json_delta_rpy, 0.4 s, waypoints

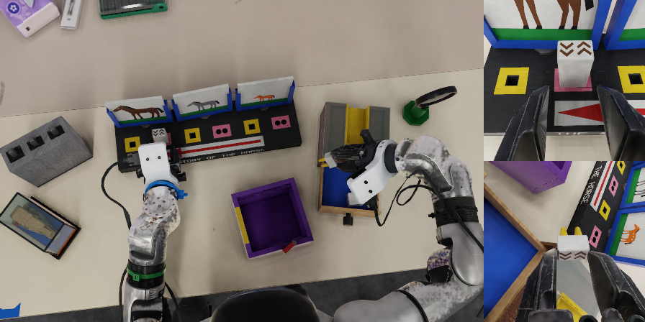R 299 -184 107, 26 66 -71, 65 42 63, 24. L 370 143 52, 86 4 -51, 5 -100 0, 37. Camera 70 17 958, 28 -3 -96, -11 -99 0

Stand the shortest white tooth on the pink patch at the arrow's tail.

{"right": {"position": {"x": 36.4, "y": 37.9, "z": 0.3}, "rotation": {"roll": -20.8, "pitch": -8.8, "yaw": 17.9}, "grip": 0.00}, "left": {"position": {"x": 0.0, "y": -0.1, "z": 0.0}, "grip": 0.47}}
